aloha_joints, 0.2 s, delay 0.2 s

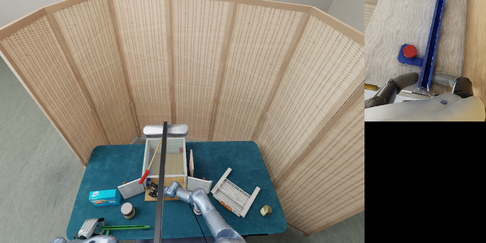R joints 94 -122 40 -30 84 27 -9, 454 181 73, 58 81 7, 17 -3 -98, 19, tips 8 104 111, -1 120 141, -13 85 74, -31 81 76, -47 82 64. L joints -7 -84 29 -58 81 92 -26, 180 416 54, 12 -51 -85, 99 5 11, 15, tips -14 94 108, 3 110 143, 13 71 73, 29 75 69, 47 77 66. Camera -111 -37 1283, 69 -1 -73, 0 -100 1
[-0.116, -1.467, 0.514, -1.009, 1.414, 1.606, -0.449, 0.15, -0.014, 0.094, 0.108, 0.003, 0.110, 0.143, 0.013, 0.071, 0.073, 0.029, 0.075, 0.069, 0.047, 0.077, 0.066, 1.637, -2.132, 0.698, -0.520, 1.468, 0.465, -0.164, 0.19, 0.008, 0.104, 0.111, -0.001, 0.120, 0.141, -0.013, 0.085, 0.074, -0.031, 0.081, 0.076, -0.047, 0.082, 0.064]

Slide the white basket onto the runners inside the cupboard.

[-0.116, -1.468, 0.514, -1.009, 1.414, 1.606, -0.449, 0.00, -0.014, 0.094, 0.109, 0.003, 0.110, 0.143, 0.013, 0.071, 0.073, 0.029, 0.075, 0.069, 0.047, 0.077, 0.066, 1.540, -2.003, 0.522, -0.836, 1.209, 0.427, 0.237, 0.25, 0.008, 0.104, 0.111, -0.001, 0.120, 0.141, -0.013, 0.085, 0.074, -0.031, 0.081, 0.076, -0.047, 0.082, 0.064]
